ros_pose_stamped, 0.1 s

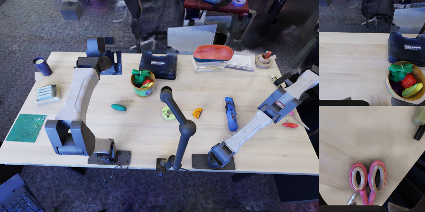R 302 -697 42, 10 -15 -98, 53 -83 18, 57. L 339 247 230, 76 1 -66, 2 -100 0, 74. Camera -222 2 842, 53 2 -85, 4 -100 0
right_pose: {position: {x: 0.3022, y: -0.6971, z: 0.0418}, orientation: {x: 0.955, y: 0.281, z: 0.029, w: 0.085}}
right_gripper: {position: 0.0573}
left_pose: {position: {x: 0.3391, y: 0.2467, z: 0.2295}, orientation: {x: -0.910, y: -0.009, z: -0.415, w: 0.002}}
left_gripper: {position: 0.0738}

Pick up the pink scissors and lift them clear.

right_pose: {position: {x: 0.2973, y: -0.6960, z: 0.0160}, orientation: {x: 0.959, y: 0.272, z: 0.024, w: 0.069}}
right_gripper: {position: 0.0585}
left_pose: {position: {x: 0.3391, y: 0.2467, z: 0.2294}, orientation: {x: -0.910, y: -0.009, z: -0.415, w: 0.002}}
